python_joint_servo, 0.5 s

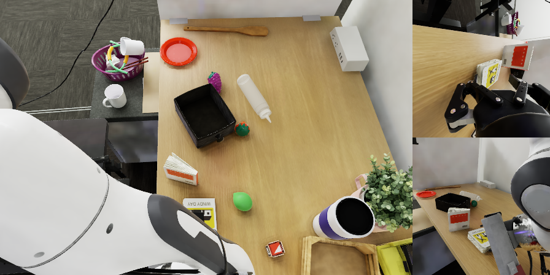R joints -9 32 -20 -121 55 109 -63, 469 -93 37, 2 73 -69, 10 68 72, 88. Camera 474 -201 777, 5 44 -90, 100 -8 2
arm.servo_j([-0.160, 0.558, -0.355, -2.106, 0.961, 1.908, -1.106])
arm.gripper.move(0.088)

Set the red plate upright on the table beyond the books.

arm.servo_j([-0.170, 0.567, -0.362, -2.085, 0.931, 1.891, -1.107])
